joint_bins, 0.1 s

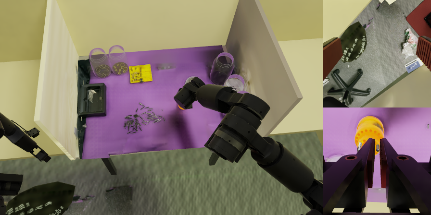R joints -128 -108 100 -88 10 -22 35, 615 -142 91, 39 3 -92, -8 100 0, 6. L joints 43 63 -94 -113 -65 142 -17, 379 452 187, 2 -4 -100, -69 -72 2, 86. Camera -13 23 1155, 49 -5 -87, -10 -100 0

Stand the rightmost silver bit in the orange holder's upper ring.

132 131 133 124 116 129 139 38 128 128 128 128 128 128 128 255
